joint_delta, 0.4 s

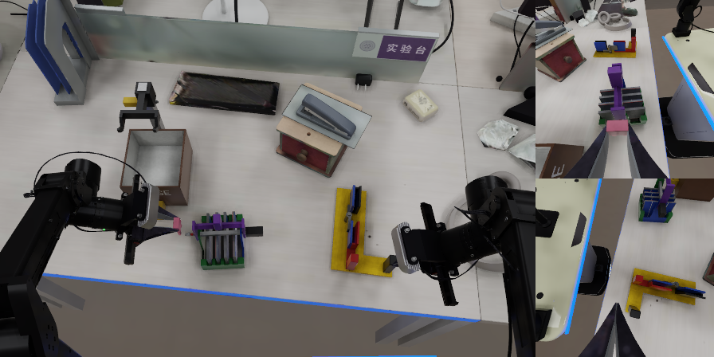R joints -9 80 69 -88 -38 -107, 215 -231 173, -4 63 -78, 100 6 0, 0. L joints 6 99 71 -66 59 101, 308 185 142, 3 -86 -51, -100 1 -6, 21. Camera 1 0 953, 44 0 -90, -1 -100 -1

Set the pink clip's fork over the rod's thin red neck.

L501502477540509429479
